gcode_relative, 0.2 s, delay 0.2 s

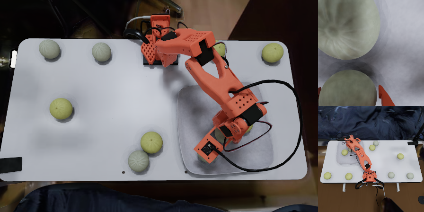R 217 150 38, 0 -2 -100, -71 -71 1, 51. Camera 269 -19 531, -23 3 -97, 2 100 2

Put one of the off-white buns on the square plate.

G91 G1 X-0.3 Y0.5 Z-1.7 A0.3 B-0.4 C0.0 S64.6
